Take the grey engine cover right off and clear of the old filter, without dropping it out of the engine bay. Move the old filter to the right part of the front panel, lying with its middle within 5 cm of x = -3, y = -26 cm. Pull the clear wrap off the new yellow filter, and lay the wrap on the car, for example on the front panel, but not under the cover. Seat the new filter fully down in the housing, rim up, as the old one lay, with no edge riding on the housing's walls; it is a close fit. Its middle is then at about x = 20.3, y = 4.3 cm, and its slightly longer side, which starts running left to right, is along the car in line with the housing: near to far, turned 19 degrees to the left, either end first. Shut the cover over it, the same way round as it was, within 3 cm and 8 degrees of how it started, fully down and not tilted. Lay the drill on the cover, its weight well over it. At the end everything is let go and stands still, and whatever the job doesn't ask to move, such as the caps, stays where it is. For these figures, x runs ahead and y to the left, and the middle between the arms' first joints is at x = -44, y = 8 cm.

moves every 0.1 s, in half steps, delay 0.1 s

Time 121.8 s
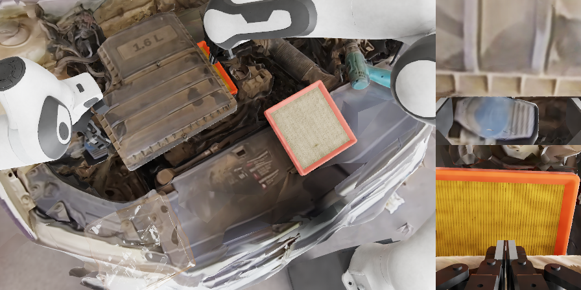C567 R495691400479598498554510416002e576584313 L422695346511598518556510417085e411563244

R504492516 L560492552
R526494533 L582490569
R512496519497498506499 L569492555
R502494514497498506499 L558492548
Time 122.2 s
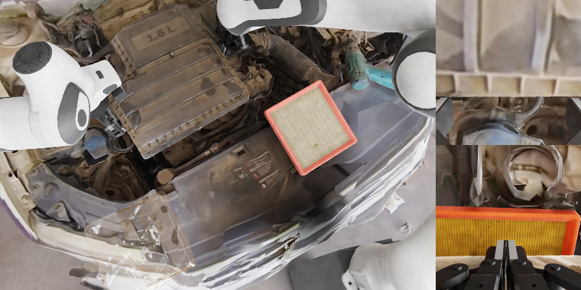C567 R504691408479598498554510416002e578586316 L430695354510598518555510417085e413566251

R504492518496498504499 L560492552
R524492535496498504499 L582492569
R512496521496498504499 L571494554
R502496514497498506499 L560492548
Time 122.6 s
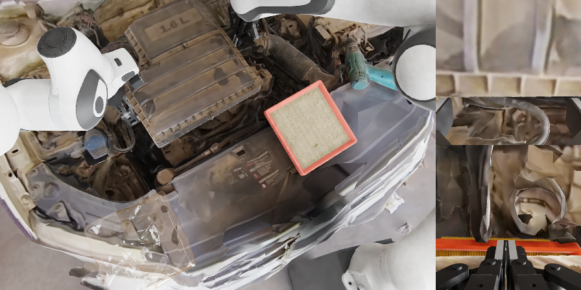C567 R513692416479598499554510416002e581589319 L439696362510598518555510417085e416569257

R504492518497498506499 L560490552
R524492535496498504499 L582490569506502497500
R512494521496498504499 L571494554506500495500
R500498516496498504499 L560498548
